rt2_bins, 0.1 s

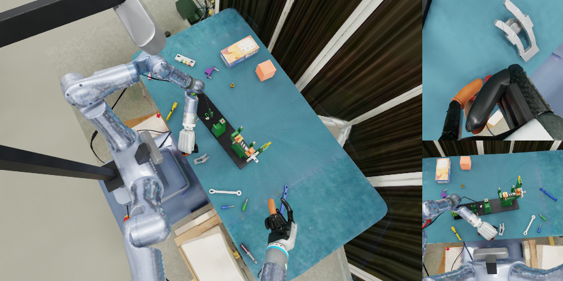R 361 -355 362, 60 78 14, 59 -33 -74, 67, tips -43 82 126, -59 138 143, -43 77 79, -57 76 66, -73 78 56. L 219 7 21, 3 -1 -100, -79 -61 -2, 31, tips 14 93 121, 35 126 142, 30 83 80, 44 81 69, 59 84 56. Camera 197 -224 1051, 12 20 -97, 87 -50 0

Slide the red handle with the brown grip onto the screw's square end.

0 128 128 128 128 128 128 73 128 128 128 128 128 128 128 128 128 128 128 128 128 128 128 128 128 126 128 128 128 163 128 128 128 128 128 128 128 128 128 128 128 128 128 128 128
